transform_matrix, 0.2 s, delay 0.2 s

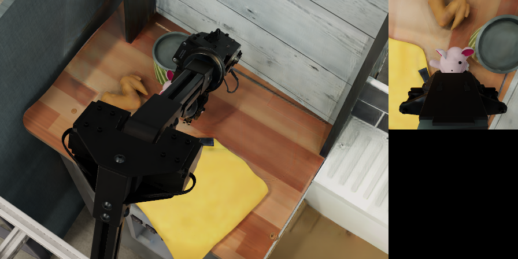R 330 119 39, -7 20 -98, 95 33 0, 25. Camera 7 -130 839, 33 25 -91, 61 -79 0
matrix: -0.319 0.945 -0.069 0.330 0.925 0.327 0.196 0.119 0.208 -0.001 -0.978 0.039; gripper: 0.025

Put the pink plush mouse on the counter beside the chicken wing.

matrix: -0.318 0.945 -0.079 0.329 0.924 0.328 0.195 0.116 0.210 -0.011 -0.978 0.020; gripper: 0.019
